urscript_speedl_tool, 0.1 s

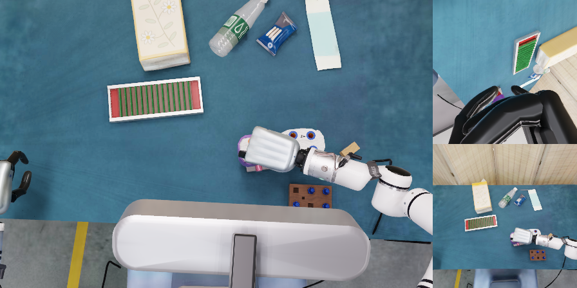R 93 994 162, -24 95 -19, -95 -20 24, 13, tips -20 105 106, -41 119 136, -43 79 92, -54 79 74, -68 84 61. L -414 931 125, 62 67 40, -6 -47 88, 16, tips 28 98 114, 53 114 133, 49 78 87, 63 78 74, 72 83 55. Camera 1117, 0 98 19, 100 0 0

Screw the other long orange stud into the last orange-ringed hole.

speedl(in_tool([0.010, 0.000, -0.031, 0.02, 0.01, 0.01]), a=5) # right
rq_move(255) # right
set_thumb([0.000, 0.000, 0.000]) # right
set_index([0.000, 0.000, 0.000]) # right
set_middle([0.000, 0.000, 0.000]) # right
set_ring([0.000, 0.000, 0.000]) # right
set_little([0.000, 0.000, 0.000]) # right
speedl(in_tool([0.000, 0.000, 0.000, 0.00, 0.00, 0.00]), a=5) # left
rq_move(209) # left
set_thumb([0.000, 0.000, 0.000]) # left
set_index([0.000, 0.000, 0.000]) # left
set_middle([0.000, 0.000, 0.000]) # left
set_ring([0.000, 0.000, 0.000]) # left
set_little([0.000, 0.000, 0.000]) # left
